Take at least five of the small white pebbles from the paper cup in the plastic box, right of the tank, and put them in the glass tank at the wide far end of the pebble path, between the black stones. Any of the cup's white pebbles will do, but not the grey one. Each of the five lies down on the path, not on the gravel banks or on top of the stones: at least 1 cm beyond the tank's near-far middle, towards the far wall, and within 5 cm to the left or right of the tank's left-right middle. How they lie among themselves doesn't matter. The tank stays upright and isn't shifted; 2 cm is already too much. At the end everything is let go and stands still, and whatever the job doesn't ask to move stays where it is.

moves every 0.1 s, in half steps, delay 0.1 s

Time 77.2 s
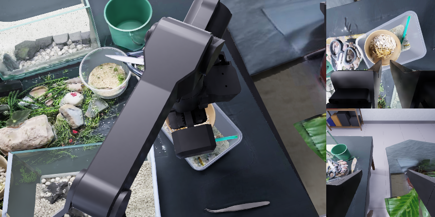C564 R567610347473563573594500535086 L507650316507599514522512403015

L514514508500484496500
L514512508500486496500
L511512506499488497500
L512510504499488497500
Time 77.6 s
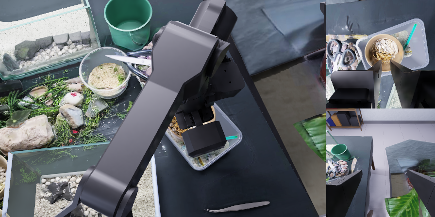C564 R567610347473563573594500535086 L509652318507599515531512406015

L512510504500488496500
L509506505501492498500
L507508504501494498500
L507506504499494497500
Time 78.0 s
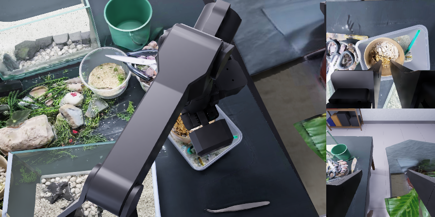C564 R567610347473563573594500535086 L511654319508599515538511408015

L505508503499492497500
L507506504501492498500
L506506501498492499500
L508508502498494499500
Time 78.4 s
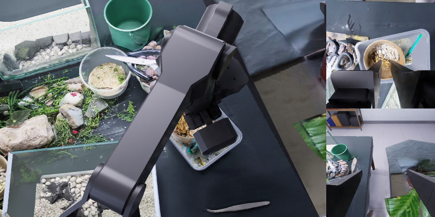C564 R567610347473563573594500535086 L512655319508598516543511410015

L508506502499494497500
L505506503501492498500
L505508503499492497500
L505508503498492499500
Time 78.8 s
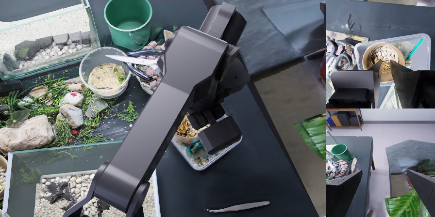C564 R567610347473563573594500535086 L514657320509598516547510412015

L508506502499494497500
L506504501
L503504499
hold
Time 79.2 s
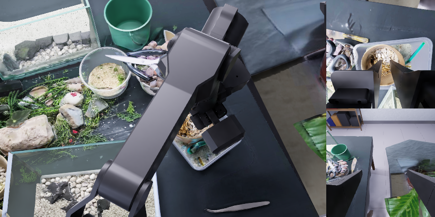C564 R567610347473563573594500535086 L514658320509598516550509414015

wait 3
L503512499499498502500
L500524500496498503500
L500532500495500504500
L500530500495500504500
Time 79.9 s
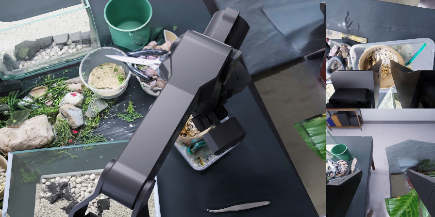C564 R567610347473563573594500535086 L515661320508599514551508414015

L498530499495498504500
L500530500496500503500
L500524500495500502500
L500520500
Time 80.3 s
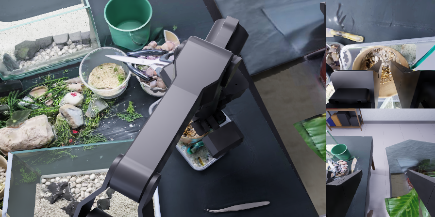C564 R567610347473563573594500535086 L515667320506599511551507414015

L500512500
L500510500
L496504498
L492502494
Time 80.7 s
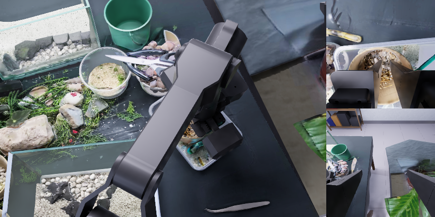C564 R567610347473563573594500535086 L515669320505599510551506414015

L489502492
L490504493
L490502493
L490502493
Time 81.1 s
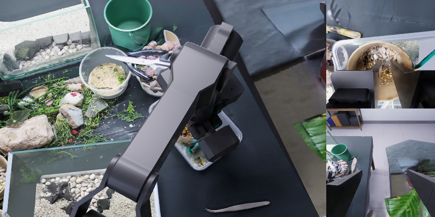C564 R567610347473563573594500535086 L513669319506599511551506414015

L493496496
L496492500
L496492512
L495496518
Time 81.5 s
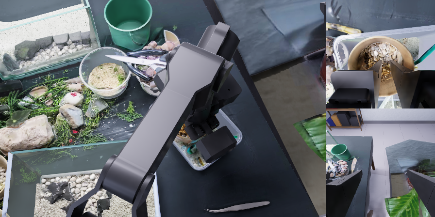C564 R567610347473563573594500535086 L512668319505599510551506414015

L498502512
L499508502
L501510498
L500508500
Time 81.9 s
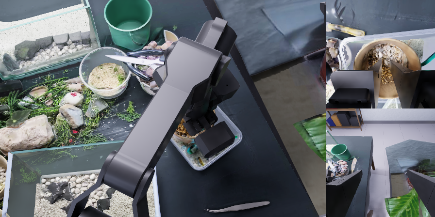C564 R567610347473563573594500535086 L511669320505599510551506414015

L500506500
L499508497
L498502499499500502495
L500502500499500502495
